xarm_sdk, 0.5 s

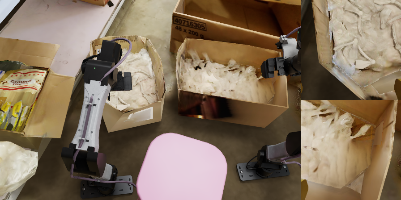R 270 -356 308, 48 -1 -88, 1 -100 2, 94. L 280 253 298, 45 2 -89, -2 -100 -3, 94. Camera -310 177 1145, 51 -6 -86, -11 -99 0
right.set_servo_cartesian([270.3, -355.6, 307.8, 178.8, -28.5, 0.9])
right.set_gripper_position(850)
left.set_servo_cartesian([280.4, 253.0, 298.4, -177.8, -26.7, -2.0])
left.set_gripper_position(850)

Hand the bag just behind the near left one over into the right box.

left.set_servo_cartesian([304.0, 247.2, 271.3, -174.9, -19.6, -10.3])
left.set_gripper_position(236)
